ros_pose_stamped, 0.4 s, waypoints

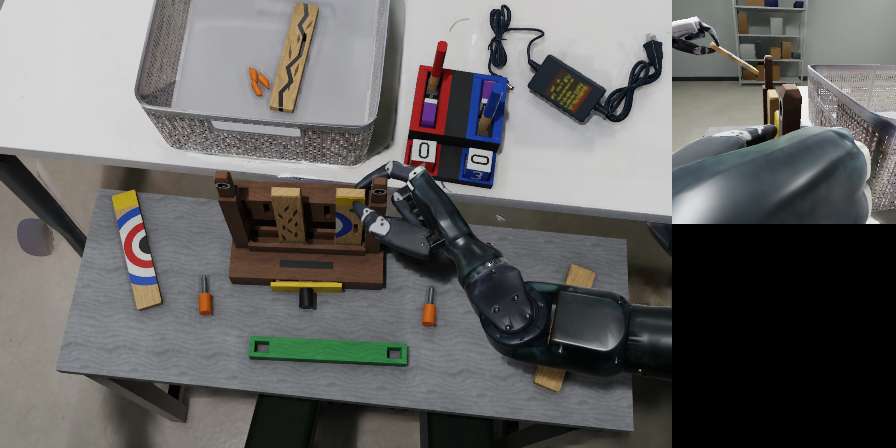R 475 54 116, 13 99 0, 99 -13 2, 12, tips -29 91 165, -31 130 175, -32 98 117, -51 101 113, -69 103 108. L 334 463 154, 79 21 -58, 59 4 81, 11, tips -12 103 166, -14 136 176, 0 104 118, 20 108 119, 38 109 119. Camera 150 50 875, 36 3 -93, 8 -100 0
right_pose: {position: {x: 0.4752, y: 0.0540, z: 0.1159}, orientation: {x: -0.525, y: -0.472, z: -0.537, w: 0.461}}
right_gripper: {position: 0.0119}
right_thumb: {thumb_x: -0.0288, thumb_y: 0.0910, thumb_z: 0.1653}
right_index: {index_x: -0.0309, index_y: 0.1297, index_z: 0.1745}
right_middle: {middle_x: -0.0325, middle_y: 0.0978, middle_z: 0.1168}
right_ring: {ring_x: -0.0512, ring_y: 0.1005, ring_z: 0.1129}
right_little: {little_x: -0.0688, little_y: 0.1029, little_z: 0.1076}
left_pose: {position: {x: 0.3340, y: 0.4626, z: 0.1536}, orientation: {x: 0.580, y: 0.674, z: 0.379, w: 0.258}}
left_gripper: {position: 0.0109}
left_thumb: {thumb_x: -0.0120, thumb_y: 0.1028, thumb_z: 0.1664}
left_index: {index_x: -0.0139, index_y: 0.1365, index_z: 0.1762}
left_middle: {middle_x: 0.0002, middle_y: 0.1043, middle_z: 0.1176}
left_ring: {ring_x: 0.0198, ring_y: 0.1076, ring_z: 0.1192}
left_little: {little_x: 0.0376, little_y: 0.1094, little_z: 0.1194}

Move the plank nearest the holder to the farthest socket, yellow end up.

right_pose: {position: {x: 0.4759, y: 0.0536, z: 0.1156}, orientation: {x: -0.527, y: -0.472, z: -0.536, w: 0.461}}
right_gripper: {position: 0.0324}
right_thumb: {thumb_x: -0.0290, thumb_y: 0.0870, thumb_z: 0.1667}
right_index: {index_x: -0.0312, index_y: 0.1345, index_z: 0.1760}
left_pose: {position: {x: 0.3413, y: 0.4329, z: 0.1551}, orientation: {x: 0.601, y: 0.642, z: 0.381, w: 0.285}}
left_gripper: {position: 0.0000}
left_thumb: {thumb_x: -0.0120, thumb_y: 0.1029, thumb_z: 0.1664}
left_index: {index_x: -0.0139, index_y: 0.1361, index_z: 0.1760}
